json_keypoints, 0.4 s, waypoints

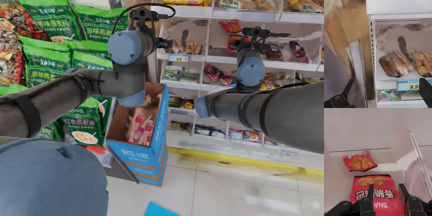R 776 -238 64, 92 -16 -35, -17 -99 0, 35. L 668 127 139, 82 -8 -57, -9 -100 0, 87. Camera 79 -2 609, 52 12 -84, 12 -99 -6
{"right": {"points": [664.8, -219.1, 105.3, 780.4, -210.9, 63.8, 771.1, -265.4, 63.8]}, "left": {"points": [570.1, 136.5, 208.0, 662.9, 73.8, 139.3, 672.9, 180.1, 138.9]}}

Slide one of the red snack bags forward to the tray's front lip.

{"right": {"points": [668.5, -215.5, 99.9, 784.1, -206.4, 58.3, 775.2, -260.7, 58.3]}, "left": {"points": [568.4, 140.8, 209.2, 661.8, 78.9, 140.5, 670.8, 185.7, 140.1]}}
